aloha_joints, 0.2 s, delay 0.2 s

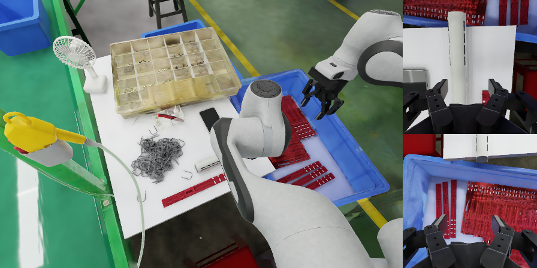R joints -97 71 90 -114 -56 94 -120, 484 -503 160, -14 26 -96, 99 0 -14, 66. L joints 91 -59 -124 -84 -53 116 23, 474 -229 93, 1 -4 -100, -100 0 -1, 62. Camera 232 49 774, 46 -20 -87, -40 -92 0
[1.596, -1.024, -2.165, -1.471, -0.933, 2.032, 0.402, 0.73, -1.701, 1.236, 1.569, -1.998, -0.977, 1.642, -2.092, 0.77]

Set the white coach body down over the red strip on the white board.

[1.688, -1.129, -2.192, -1.289, -0.917, 1.967, 0.336, 0.73, -1.701, 1.237, 1.571, -1.990, -0.972, 1.636, -2.102, 0.78]
